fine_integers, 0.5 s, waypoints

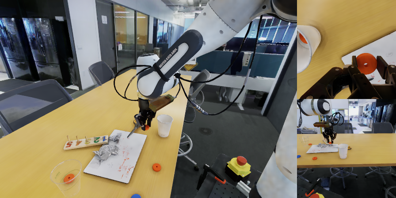R 513 4 116, 0 -2 -100, 0 100 -2, 37. Camera 115 451 547, 59 -68 -42, -74 -67 3
51276,353,11561,-44,-31370,372,3694

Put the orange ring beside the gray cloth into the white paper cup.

49438,-11208,14389,2378,-31363,-32,47
